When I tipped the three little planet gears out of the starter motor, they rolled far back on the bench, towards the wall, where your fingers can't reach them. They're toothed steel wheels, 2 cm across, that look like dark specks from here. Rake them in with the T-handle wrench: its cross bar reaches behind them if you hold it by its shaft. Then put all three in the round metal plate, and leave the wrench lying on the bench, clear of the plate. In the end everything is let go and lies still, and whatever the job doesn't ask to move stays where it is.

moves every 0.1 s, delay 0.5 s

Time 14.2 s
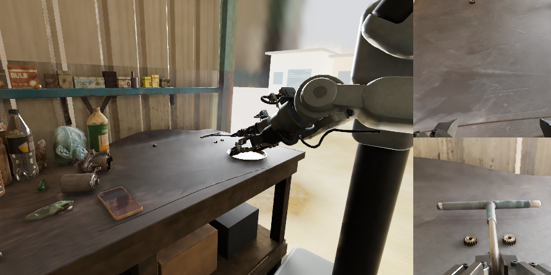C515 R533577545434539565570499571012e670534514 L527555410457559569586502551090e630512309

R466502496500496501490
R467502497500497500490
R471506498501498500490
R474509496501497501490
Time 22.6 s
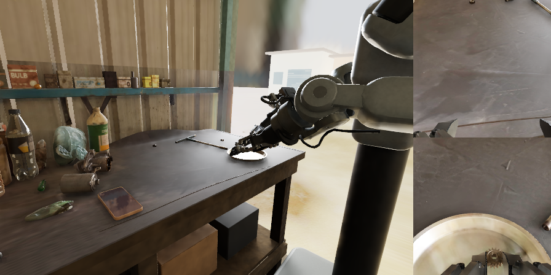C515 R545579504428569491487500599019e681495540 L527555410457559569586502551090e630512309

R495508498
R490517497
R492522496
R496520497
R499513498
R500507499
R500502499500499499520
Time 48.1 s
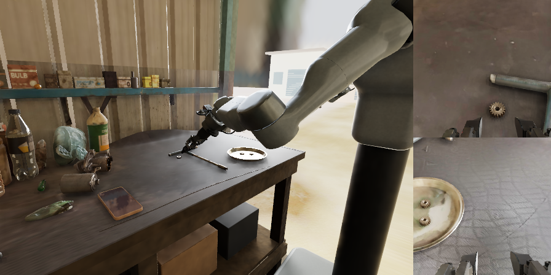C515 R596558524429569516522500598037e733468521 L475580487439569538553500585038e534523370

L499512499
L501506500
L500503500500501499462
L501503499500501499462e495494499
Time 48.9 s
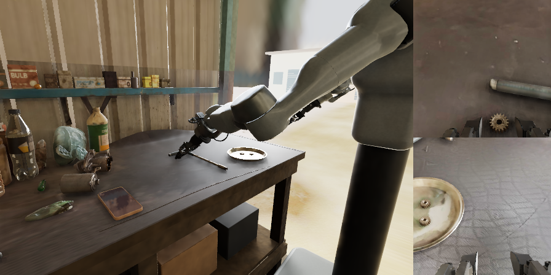C515 R596558524429569516522500598037e733468521 L468589492439569538553501585032e532521376

L507471501
L513458504
L511470507
L504488505e494491499
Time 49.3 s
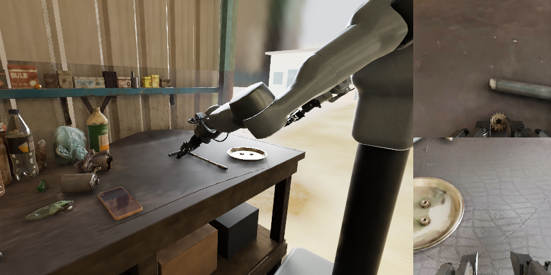C515 R596558524429569516522500598037e733468521 L468589491439570538553501585019e531519376

Le495492499
L499497500
L500498501
L500498501
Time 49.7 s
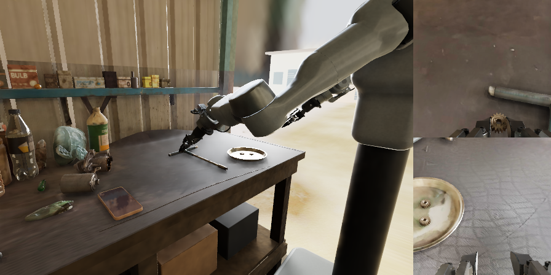C515 R596558524429569516522500598037e733468521 L471579491439570537553501585019e530518374

hold
hold
hold
hold
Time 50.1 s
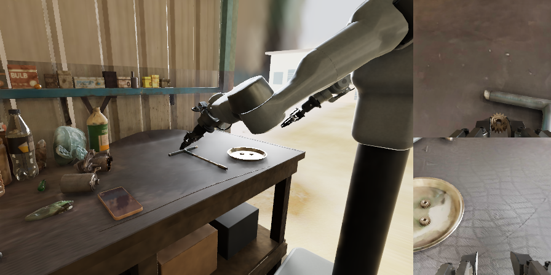C515 R596558524429569516522500598037e733468521 L472578491440570538553500585019e529516374

L509502501499501501490e501502500
L533508504498505501490e505507498
L566515508497510501490e511515495
L596518509497513501490e516521493
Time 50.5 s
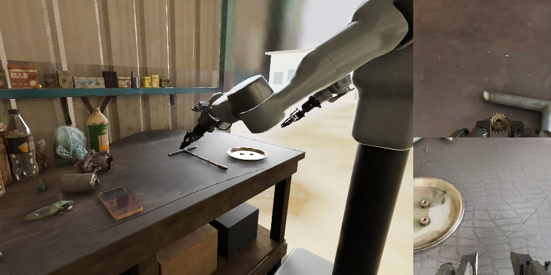C515 R596558524429569516522500598037e733468521 L471577492439570538553500585019e529516374

L615513507499515500490e519523491
L621504502500516498490e521523488
L616495495502515497490e521521487
L602488492504512497490e519518488
L580487490503509497490e516514491
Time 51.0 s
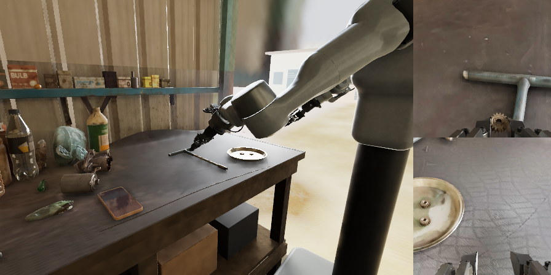C515 R596558524429569516522500598037e733468521 L493581493441569541561506579019e533520372

L550489494502506498490e511509495
L520494497e505504497
L505499499
hold
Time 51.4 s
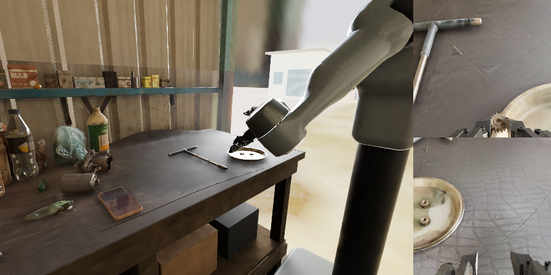C515 R596558524429569516522500598037e733468521 L538581491451570553575503565019e540528368

hold
hold
L497510504
L493519509
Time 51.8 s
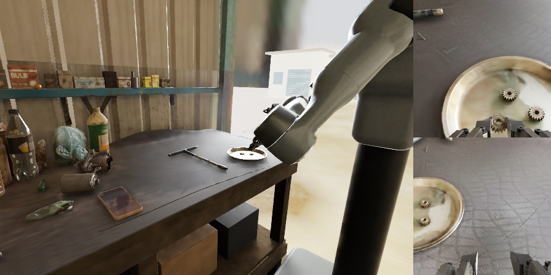C515 R596558524429569516522500598037e733468521 L550578490455569557579501561019e543531366

L494523507
L497520503
L500513501
L501508499e496497501
L501503500500500499520e495496502
L499501500500500500520
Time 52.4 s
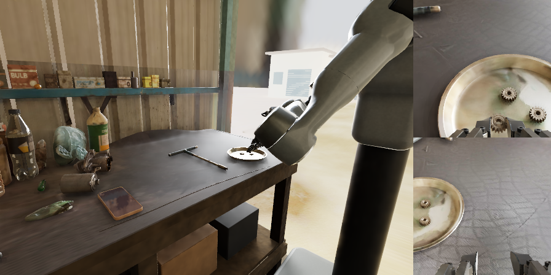C515 R596558524429569516522500598037e733468521 L549582492455569557579500561019e543532367

L499494501500500500517
L499489500500500500505
L502473497
L505462493
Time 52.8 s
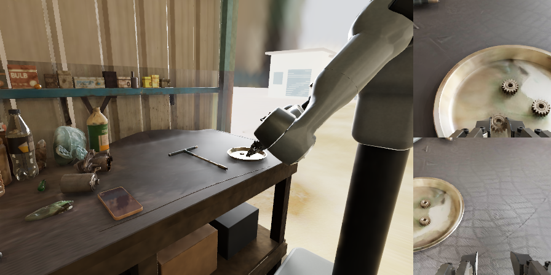C515 R596558524429569516522500598037e733468521 L549586492456570556579500562020e543532367

L511456490
L514456486e490489498
L514466486e489489499
L511474490
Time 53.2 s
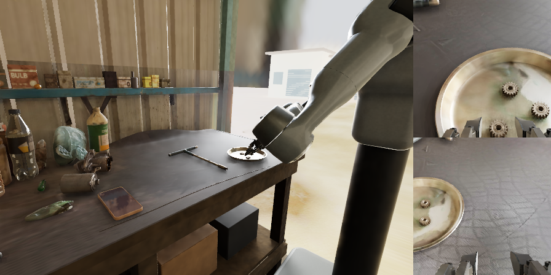C515 R596558524429569516522500598037e733468521 L549583491455570556579501562038e542531368

L507488494
L502495499
hold
hold
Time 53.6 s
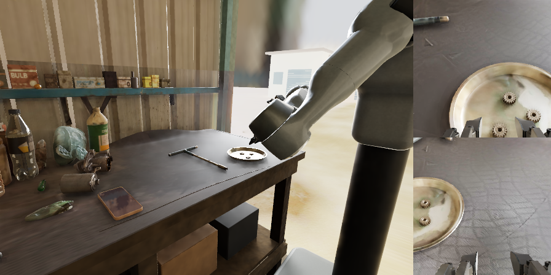C515 R596558524429569516522500598037e733468521 L552568486455570556578501562038e540528367

hold
hold
hold
hold
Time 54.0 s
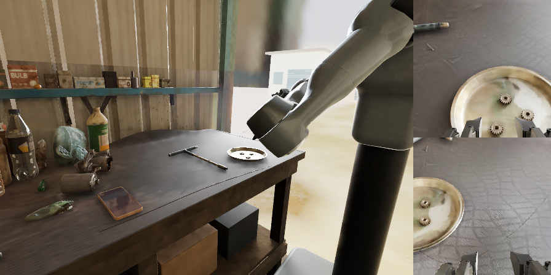C515 R596558524429569516522500598037e733468521 L555563484456570556579500562038e539527366

hold
hold
hold
hold
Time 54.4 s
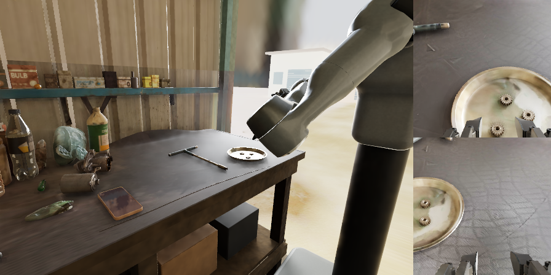C515 R596558524429569516522500598037e733468521 L555563484455569556579500562038e539527366

hold
hold
hold
hold
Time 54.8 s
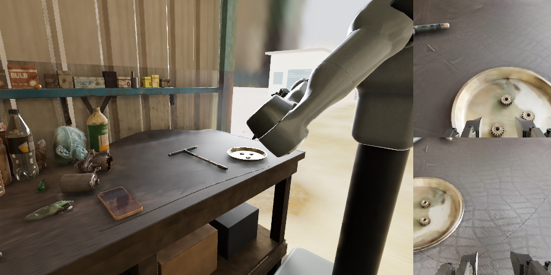C515 R596558524429569516522500598037e733468521 L555563484455569556579500562038e538527366

hold
hold
hold
hold
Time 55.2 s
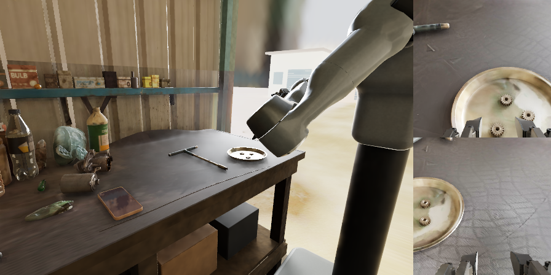C515 R596558524429569516522500598037e733468521 L555563484455569557579500562038e538527366

done
